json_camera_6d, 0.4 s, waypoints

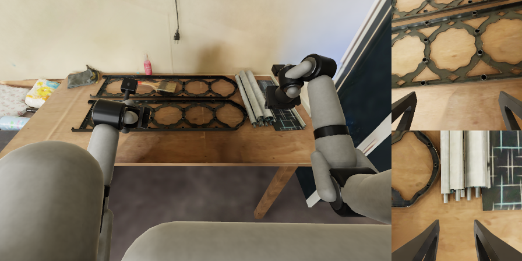R 273 -88 693, -3 26 97, 100 -2 4, 38. L -224 -54 671, -12 -7 99, 98 17 13, 89. Base. Camera 579, 0 -69 -72
{"right": {"position": [0.273, -0.088, 0.693], "rotation": [-0.027, -0.966, 0.258, 0.999, -0.017, 0.041], "gripper": 0.038}, "left": {"position": [-0.224, -0.054, 0.671], "rotation": [0.175, -0.983, -0.052, 0.977, 0.167, 0.131], "gripper": 0.089}, "base": [0.000, 0.000, 0.000]}

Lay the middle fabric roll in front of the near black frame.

{"right": {"position": [0.273, -0.088, 0.693], "rotation": [-0.027, -0.966, 0.258, 0.999, -0.017, 0.041], "gripper": 0.038}, "left": {"position": [-0.224, -0.054, 0.671], "rotation": [0.175, -0.983, -0.053, 0.977, 0.167, 0.130], "gripper": 0.089}, "base": [0.020, 0.000, 0.000]}
